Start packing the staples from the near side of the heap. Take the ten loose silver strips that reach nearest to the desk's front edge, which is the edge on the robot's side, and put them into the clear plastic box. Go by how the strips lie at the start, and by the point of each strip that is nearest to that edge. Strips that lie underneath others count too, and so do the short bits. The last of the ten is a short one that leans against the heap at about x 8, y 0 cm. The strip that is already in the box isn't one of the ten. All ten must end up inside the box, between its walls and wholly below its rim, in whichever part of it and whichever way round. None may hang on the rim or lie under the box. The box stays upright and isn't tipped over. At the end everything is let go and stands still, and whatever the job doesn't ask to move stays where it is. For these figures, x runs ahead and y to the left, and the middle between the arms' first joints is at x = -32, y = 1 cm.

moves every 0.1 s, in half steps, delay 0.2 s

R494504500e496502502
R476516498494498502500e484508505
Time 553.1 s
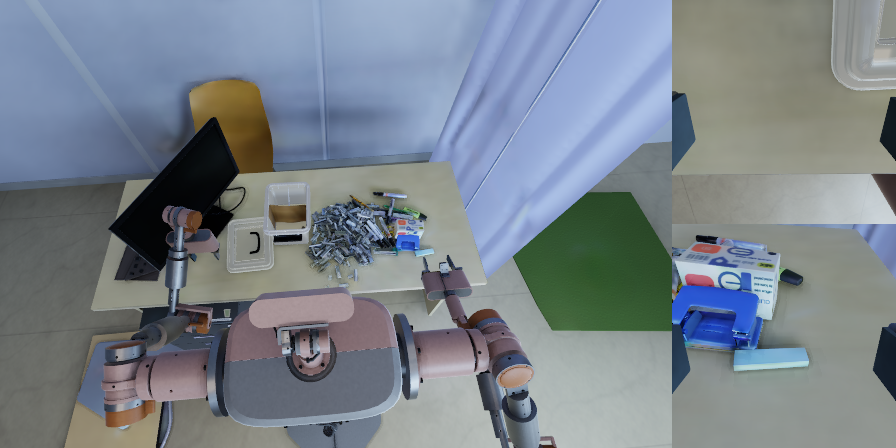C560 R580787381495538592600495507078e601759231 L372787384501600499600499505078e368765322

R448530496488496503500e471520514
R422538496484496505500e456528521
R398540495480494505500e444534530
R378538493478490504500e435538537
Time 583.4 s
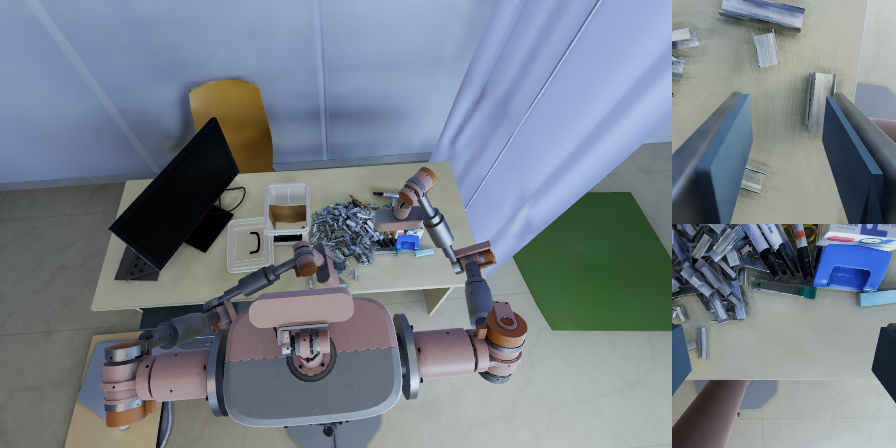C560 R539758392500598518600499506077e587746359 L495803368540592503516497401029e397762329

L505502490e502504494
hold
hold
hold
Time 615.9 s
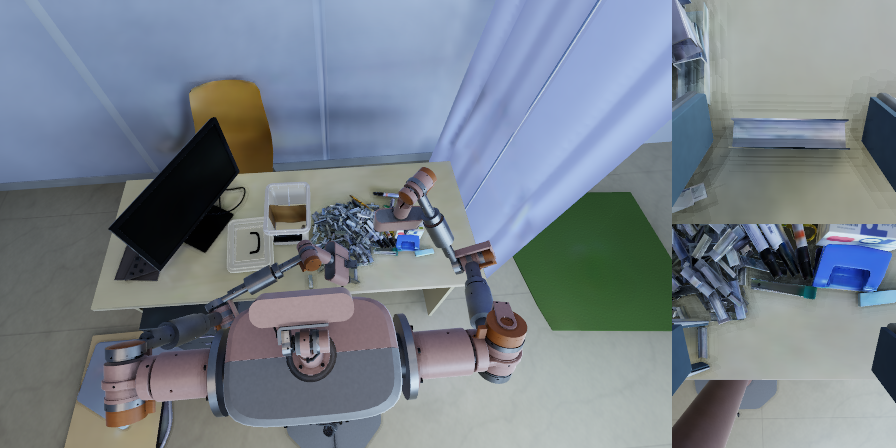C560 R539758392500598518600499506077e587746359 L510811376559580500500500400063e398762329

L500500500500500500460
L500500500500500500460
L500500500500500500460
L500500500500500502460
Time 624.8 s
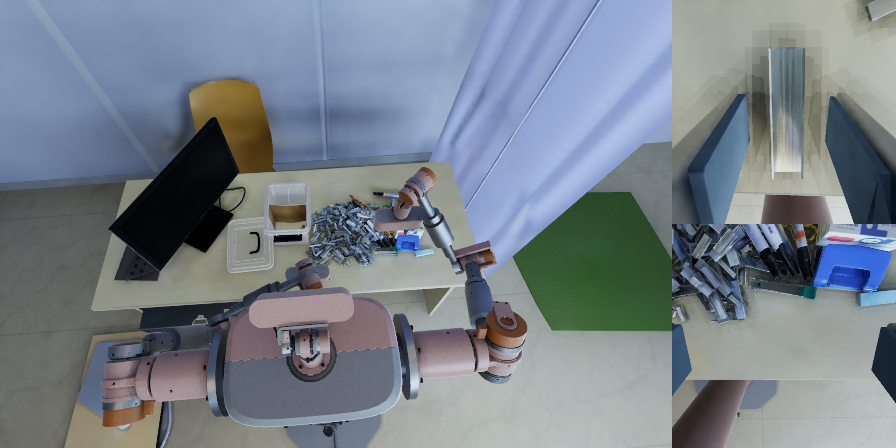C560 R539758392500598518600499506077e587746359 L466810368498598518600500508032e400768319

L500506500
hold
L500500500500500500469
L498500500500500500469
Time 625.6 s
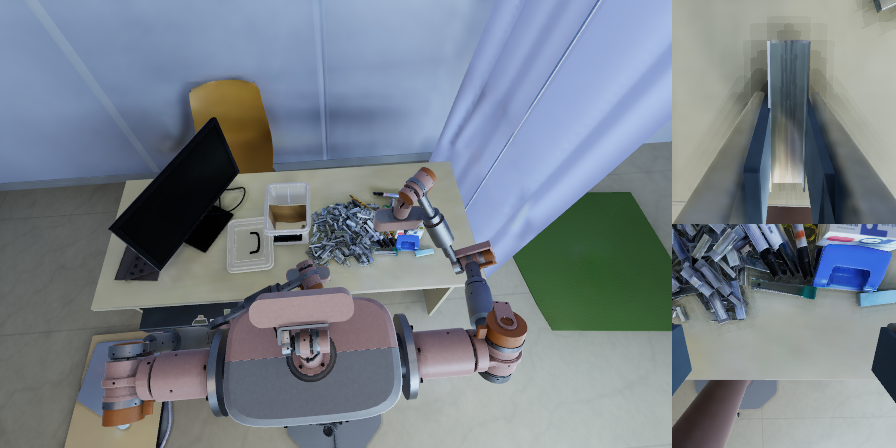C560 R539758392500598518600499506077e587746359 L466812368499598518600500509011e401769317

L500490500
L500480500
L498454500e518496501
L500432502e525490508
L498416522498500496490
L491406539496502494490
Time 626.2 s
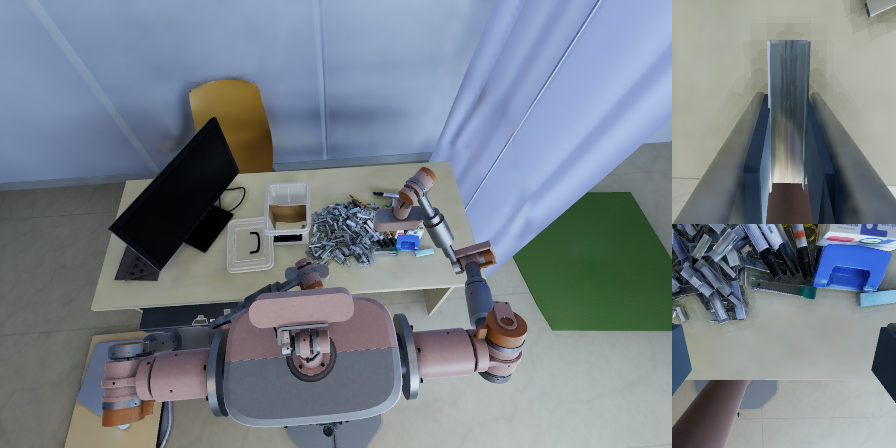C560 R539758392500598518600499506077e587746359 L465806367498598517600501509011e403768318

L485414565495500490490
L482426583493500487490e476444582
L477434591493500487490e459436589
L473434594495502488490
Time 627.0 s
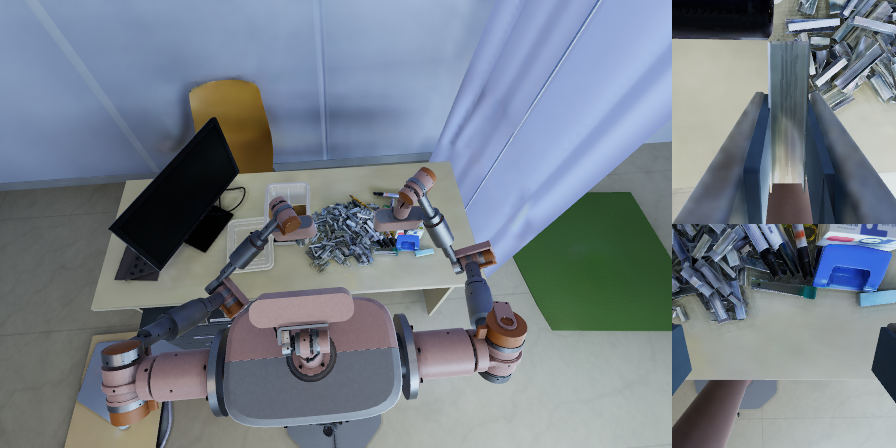C560 R539758392500598518600499506077e587746359 L459776395513599508599487505011e400748343

L476444578495500490490
L479454567495500492490e471420546
L487466545496500496490e467432538
L488478529498498498490
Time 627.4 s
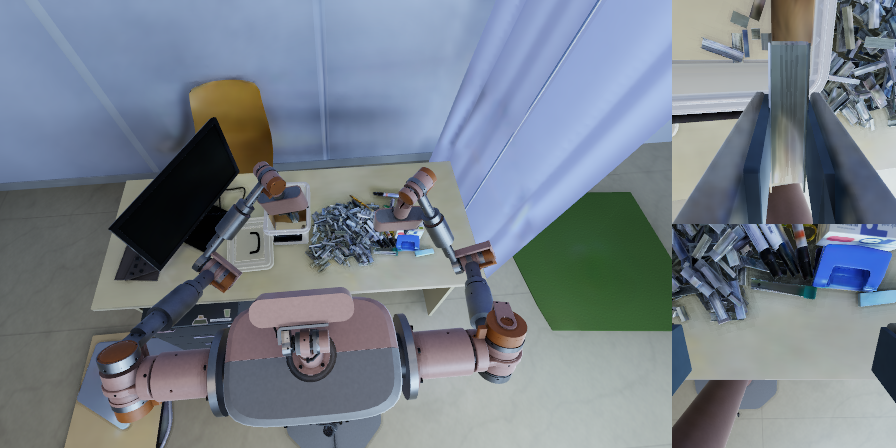C560 R539758392500598518600499506077e587746359 L454764412521598503598479505011e394732354

L495490514
L500496504
hold
hold
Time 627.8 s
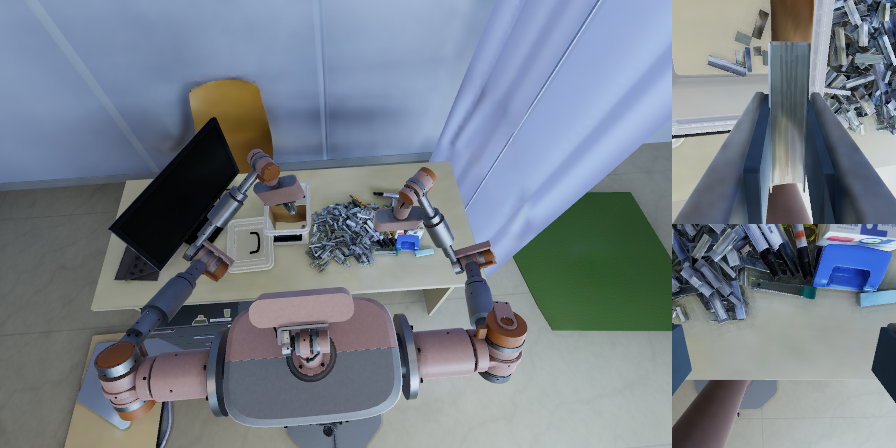C560 R539758392500598518600499506077e587746359 L452761418522597502597477505011e390725358

hold
L505550508e507522490
L509666519498498498490e521574463
L505758508e531610436
L501726486496498504490e528592442
L495612480e514542469
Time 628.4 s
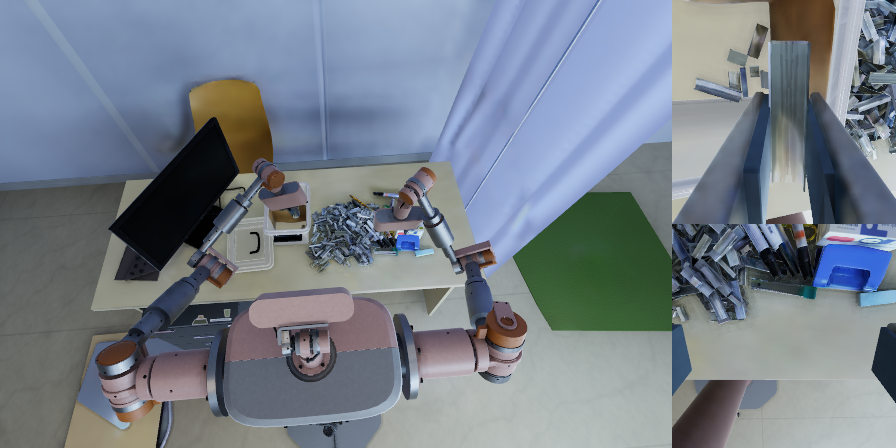C560 R539758392500598518600499506077e587746359 L454781421524597503597476505011e392732355

L502522494
hold
hold
hold
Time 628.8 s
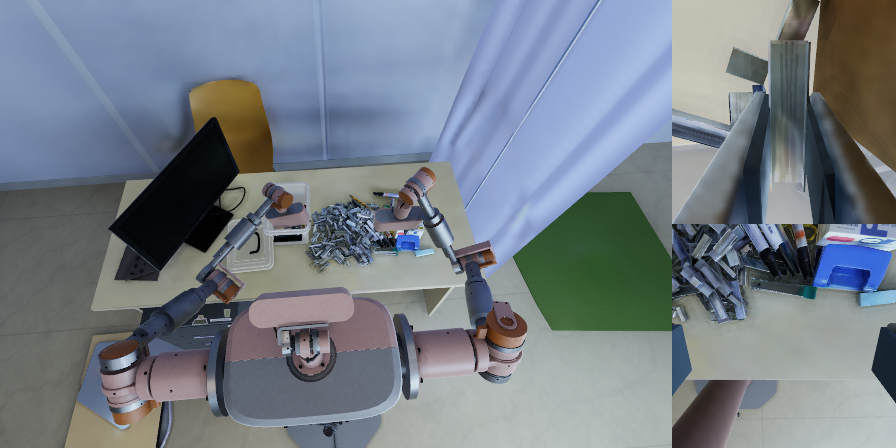C560 R539758392500598518600499506077e587746359 L453804419522598501597478506011e395742348

hold
L500500500502500498514
L500500500502500498510
L502486500e479486513
L498476500e470478520
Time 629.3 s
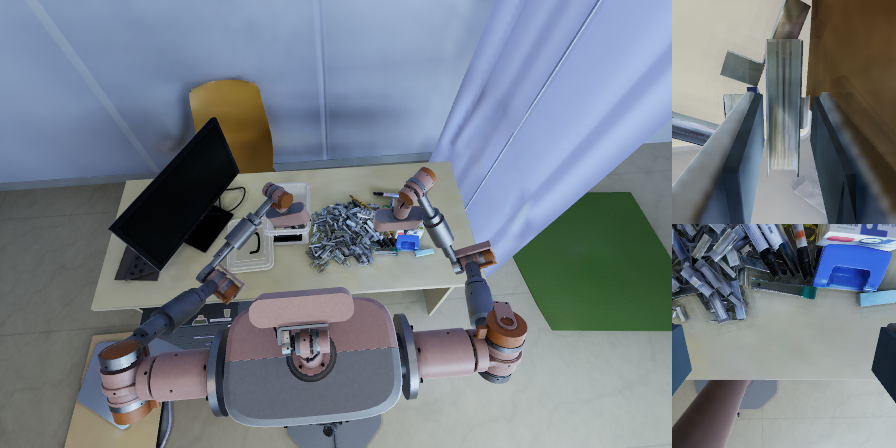C560 R539758392500598518600499506077e587746359 L454803419523597502597477506021e395742349

L496446502
L498420500
L502402498502502500500
L502394494e476448532
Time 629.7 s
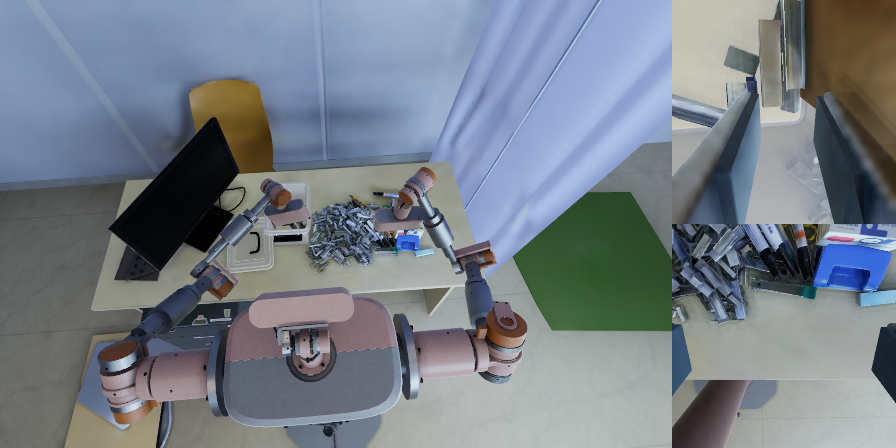C560 R539758392500598518600499506077e587746359 L454795419523597501597477506022e391738351

L518406467504512500500e470460524
L532422442508524501500
L539440433508526501495
L537450433508524501495
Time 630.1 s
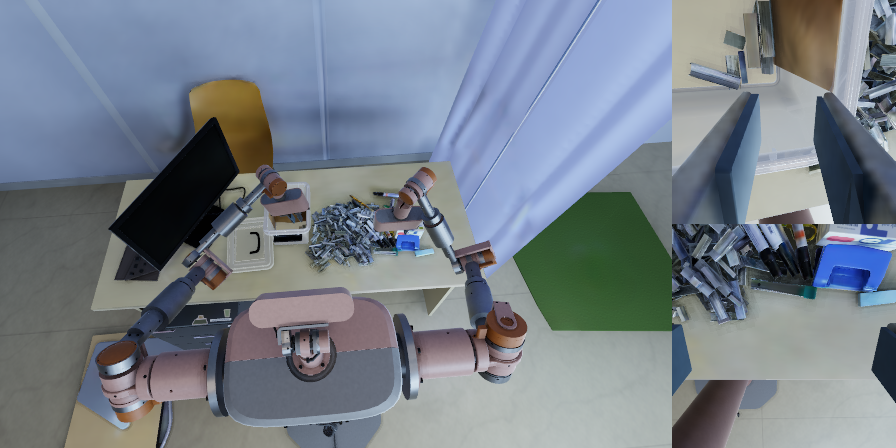C560 R539758392500598518600499506077e587746359 L456775415522597502597478500022e388730356

L528466450506516500500e487488507
L518480467504510500500e483482509
L505492486504506500500
L500498496
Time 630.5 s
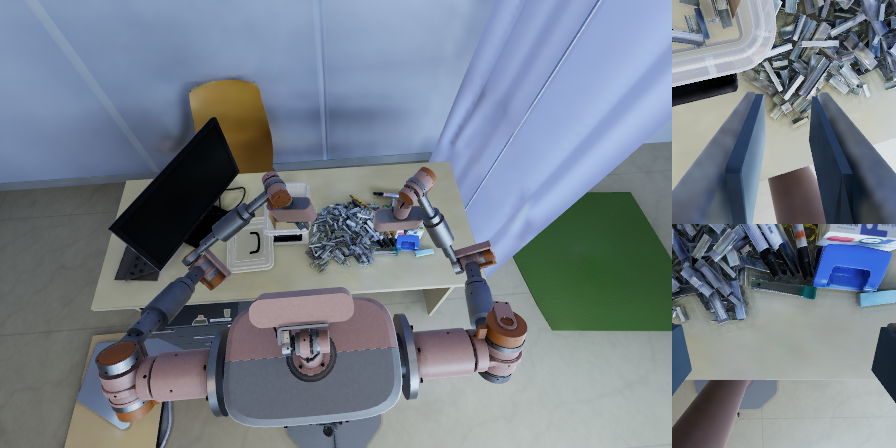C560 R539758392500598518600499506077e587746359 L463766402522597503596479485018e388730356

hold
hold
hold
L500508498500504500500e500504498
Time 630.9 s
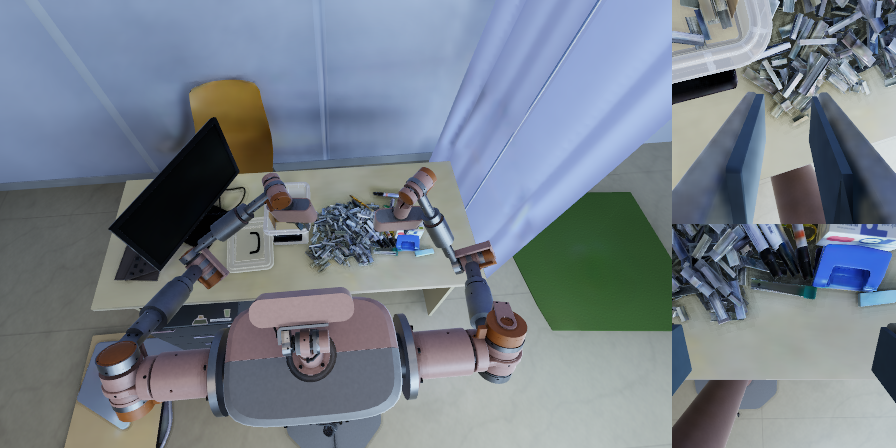C560 R539758392500598518600499506077e587746359 L463765402522597504596479483018e386729357

L505526492504514502500e503518492
L511552485510526505500e503536482
L516576473512538505500e504552472
L521590463514546505500e503562462
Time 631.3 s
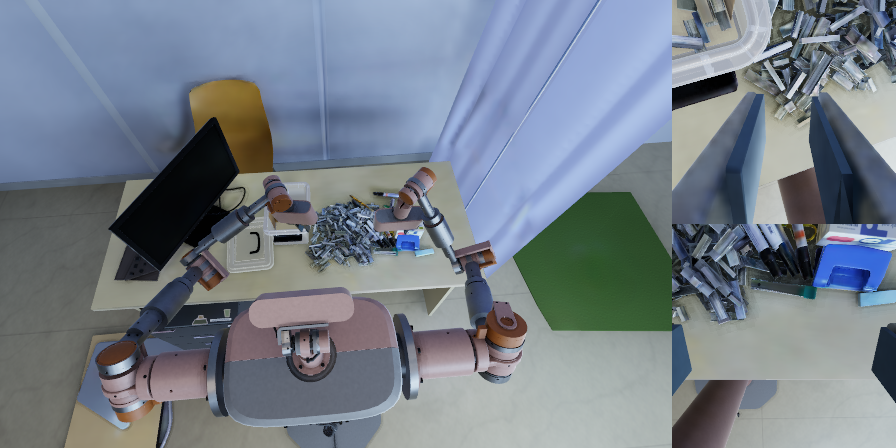C560 R539758392500598518600499506077e587746359 L464769401521598505595481476018e386731355

L523596454516552505500e503568456
L528594446518556505500e504570450
L532586440516554503500e506566448
L532576440514550503500e506560448
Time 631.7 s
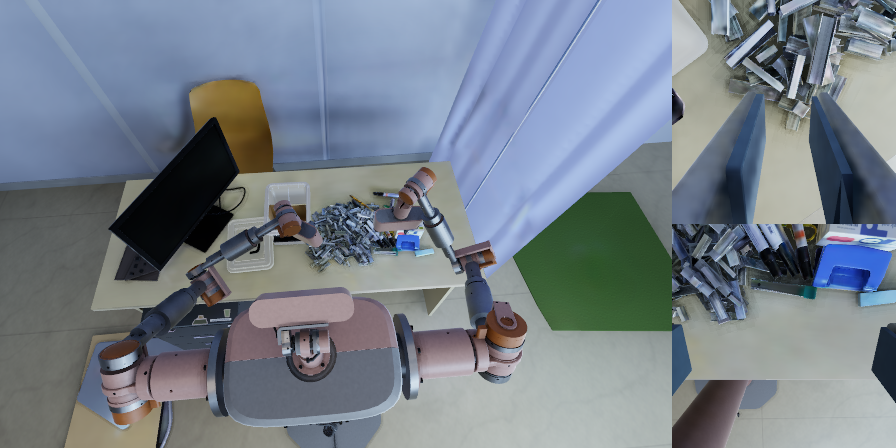C560 R539758392500598518600499506077e587746359 L468784395520598508583488446018e387742349

L530562444512544501500e503550454
L523544454510534501500e501538464
L514526471506520500500e502522476
L507510488502506500500e501510490
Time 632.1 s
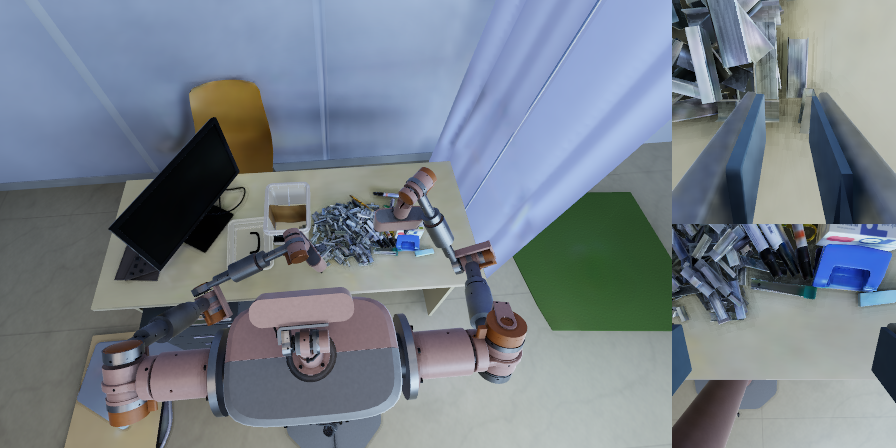C560 R539758392500598518600499506077e587746359 L475801383522597512554498416018e389754339

L502502496
hold
hold
hold
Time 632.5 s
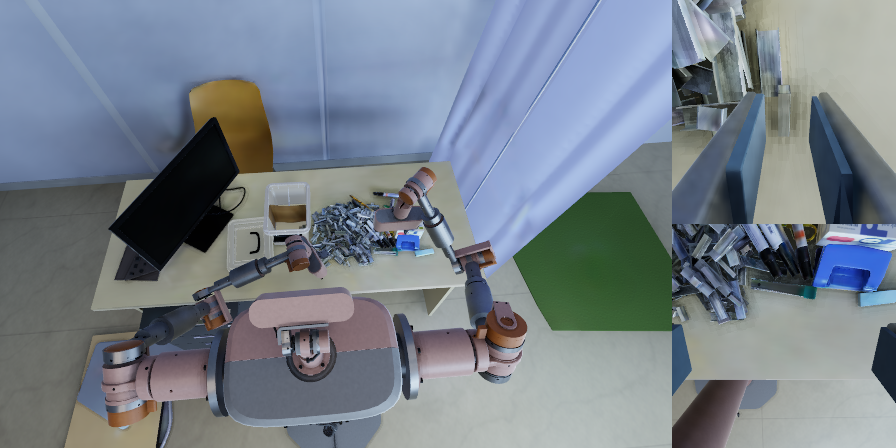C560 R539758392500598518600499506077e587746359 L476803380522597513549500413018e389757336

L500502498
L500504500
L500506500e516522473
L500506500e522526468
L502506496
L502504498
L500506500
L500506500e511514481
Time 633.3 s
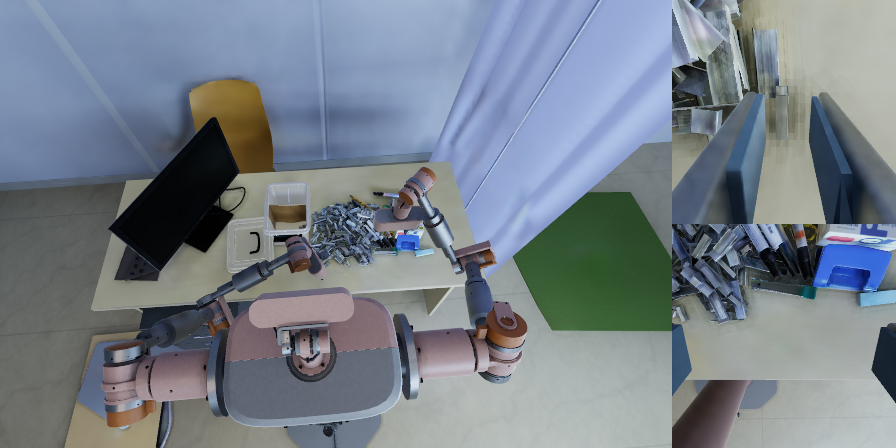C560 R539758392500598518600499506077e587746359 L476805380522597513549500413018e392760332

L500506500e514516477
L500506498
L500504498
L500504500
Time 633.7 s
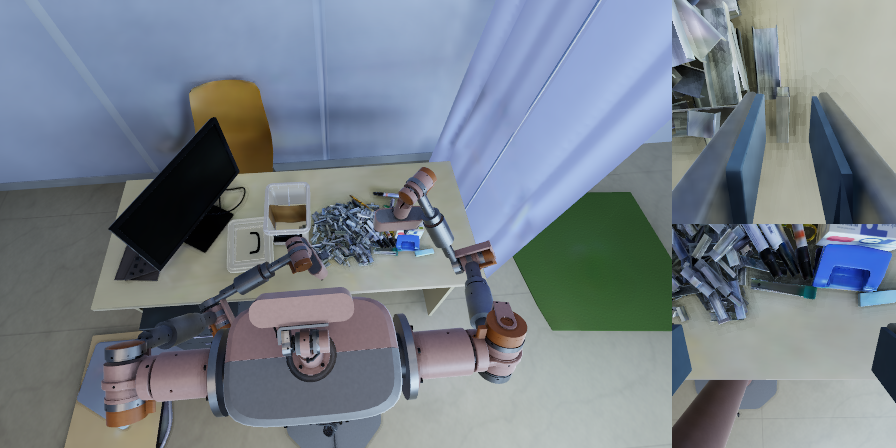C560 R539758392500598518600499506077e587746359 L476806380523597513549500413018e394762330

hold
Le503508490
Le505508490
hold
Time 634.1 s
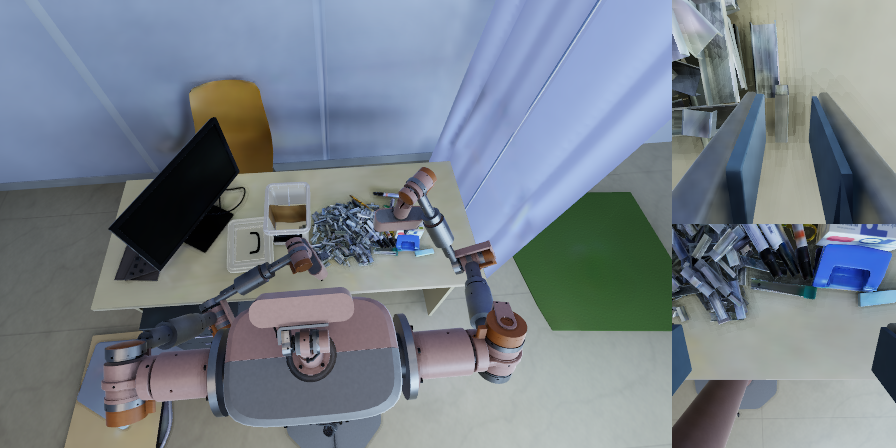C560 R539758392500598518600499506077e587746359 L476806380522597513549500413018e394762329

hold
hold
L498506500
L498512498
L498516498
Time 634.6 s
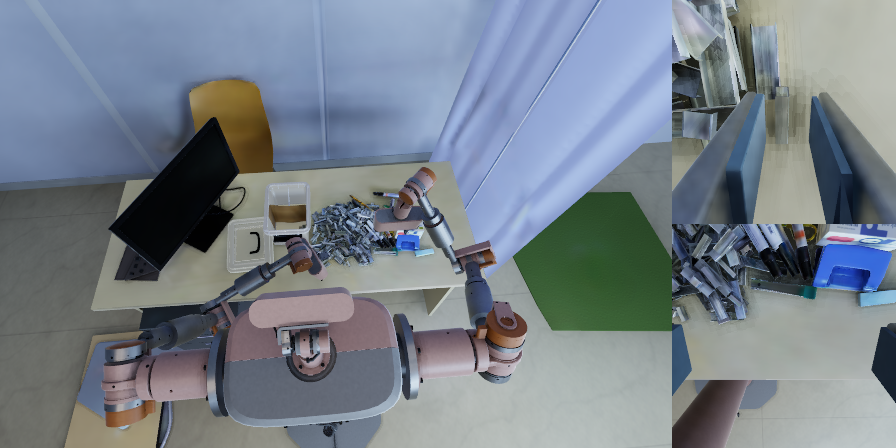C560 R539758392500598518600499506077e587746359 L476806380523597513549500413018e394763328

L500518500
L500516500
L500512500e503510486
L500506500e503508488
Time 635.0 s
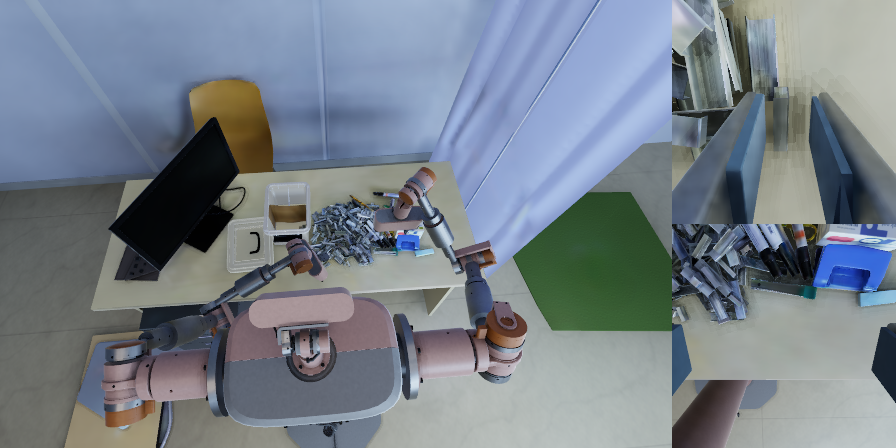C560 R539758392500598518600499506077e587746359 L476809380523597513549500413018e394764327

hold
L500500500500500498483
L500500500500500498483
hold
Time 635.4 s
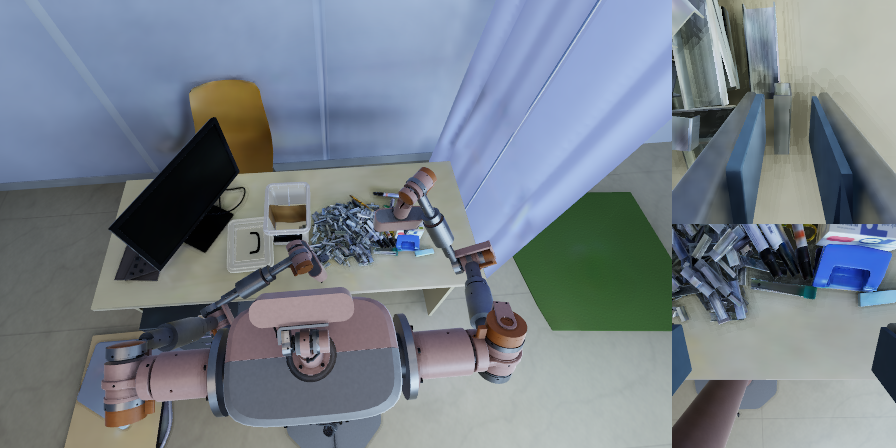C560 R539758392500598518600499506077e587746359 L476811380522597513549500413011e394764326

hold
hold
L500490500
L500480500
L500454500
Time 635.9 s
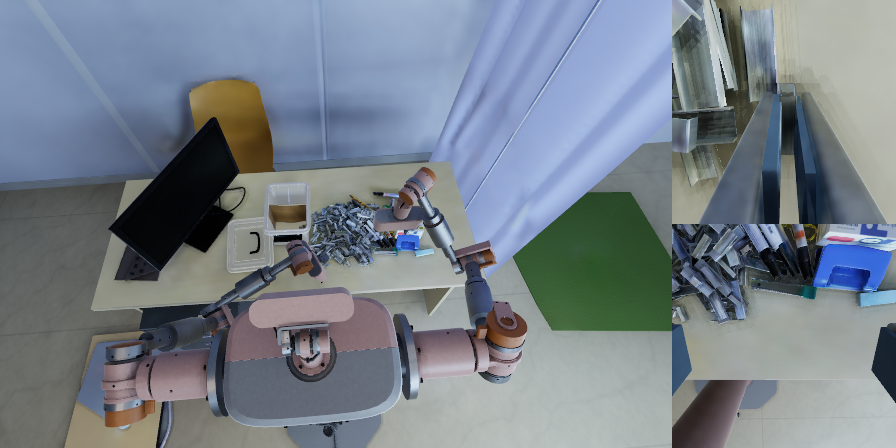C560 R539758392500598518600499506077e587746359 L476811380523596513549500413005e395764326

L500434500
L499408508500496498497
L495396512498492500497
L486414529494480498497
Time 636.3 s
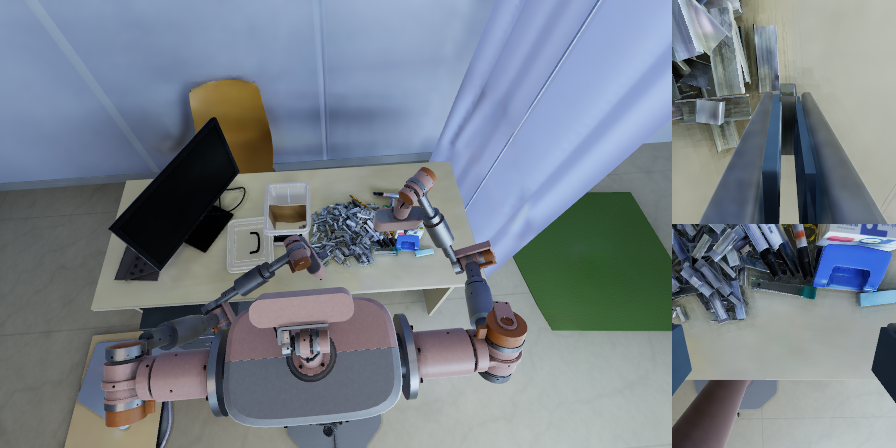C560 R539758392500598518600499506077e587746359 L475801380523597512549500413005e396762329

L479438543490470495497e497460546
L475454546490466497497e484458549
L470462548490466499497
L473466546488466497497
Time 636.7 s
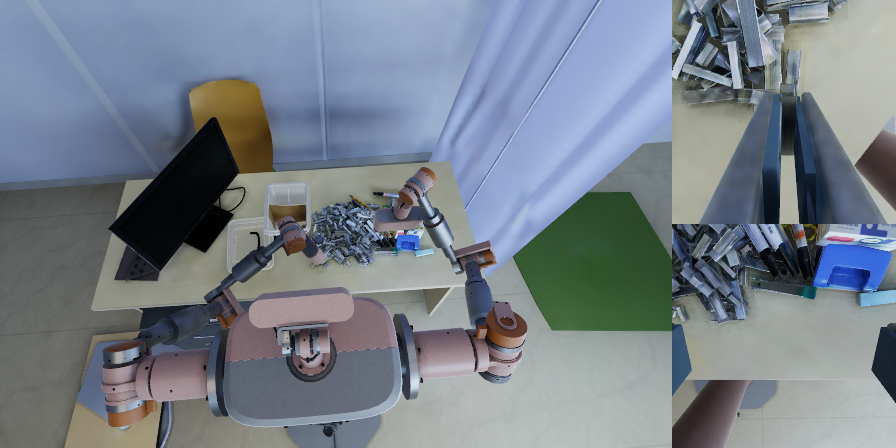C560 R539758392500598518600499506077e587746359 L472784386523597511563494423005e398755337

L473468546488464497497e481458539
L475468546488464497497e471452546
L471468546490468497497
L473468546490466497497
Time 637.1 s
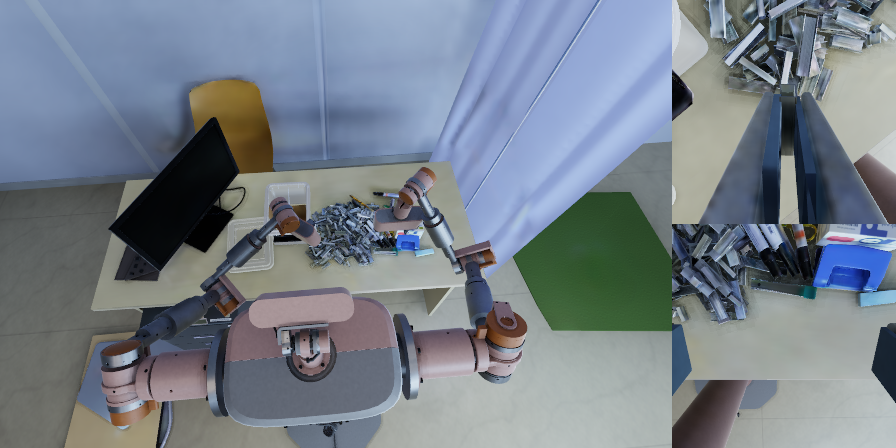C560 R539758392500598518600499506077e587746359 L467778395522597508581486444005e397747344

L473466546488464497497e481452537
L475466544488466497497e471444540
L471466546488466499497
L472466548490466497497
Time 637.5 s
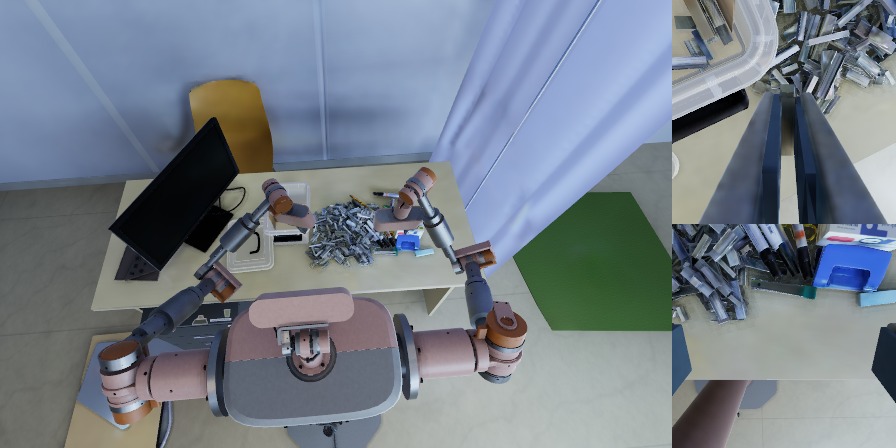C560 R539758392500598518600499506077e587746359 L461771404522597505593481468005e394739350

L475466546490466497497e482448529
L477470540490470497497e474444530
L475474536492476499497
L484482525494484500497
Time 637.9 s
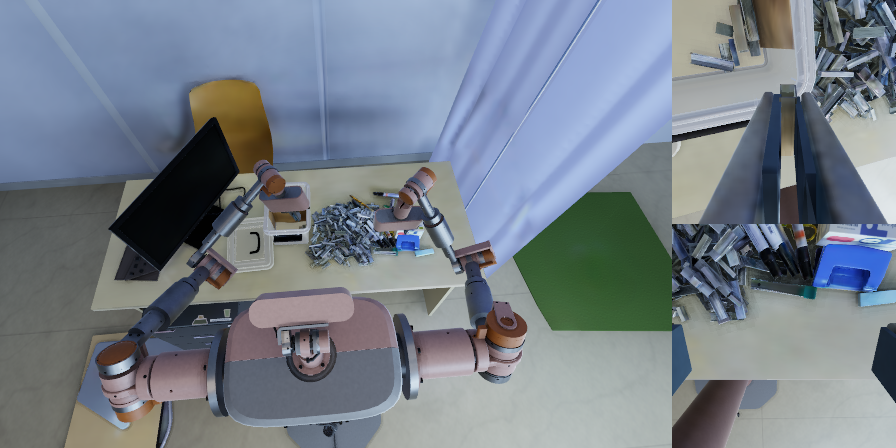C560 R539758392500598518600499506077e587746359 L456765413523597503597477494005e391730356

L493488516496490500497
L498494506e483482509
Le481488507
hold
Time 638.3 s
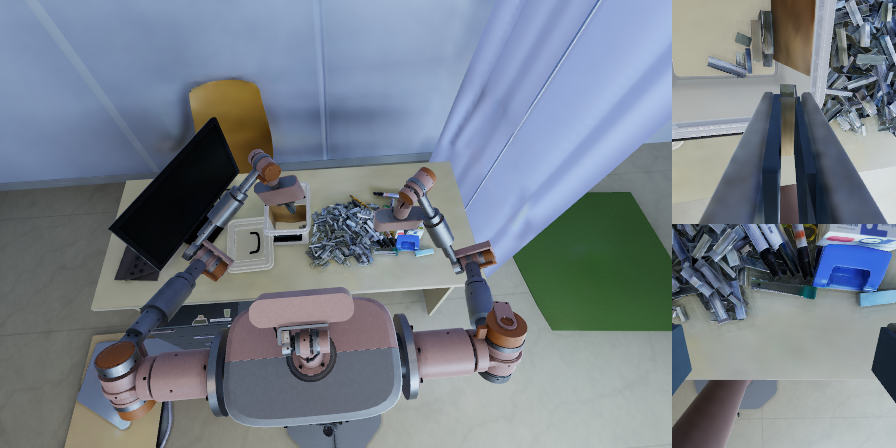C560 R539758392500598518600499506077e587746359 L453762418523597501597477505005e389724359

hold
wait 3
L503550508500500498497e505528488
L507664521e521580461
L502758506e535616436
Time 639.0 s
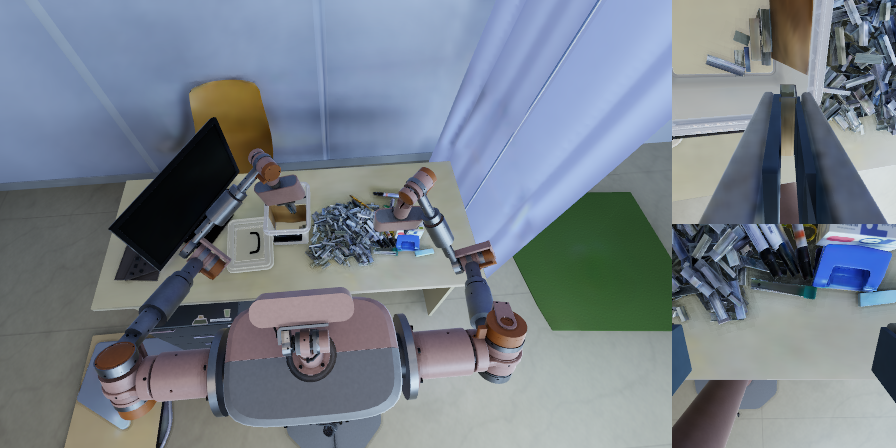C560 R539758392500598518600499506077e587746359 L453761418522597501597478506005e388722360

L497722486498500504497e528596442
L497606484e514542471
L502522494
hold
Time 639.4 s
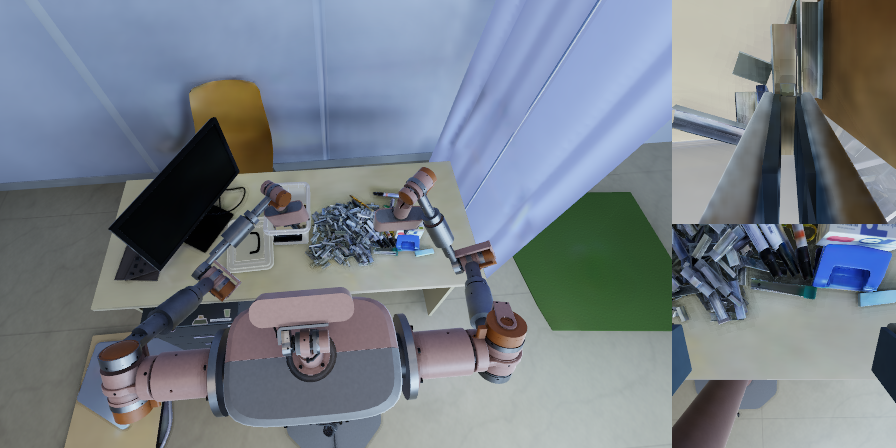C560 R539758392500598518600499506077e587746359 L453802419522598501597478506005e393740350

hold
hold
L500498500498502498514
L500498500498502498510
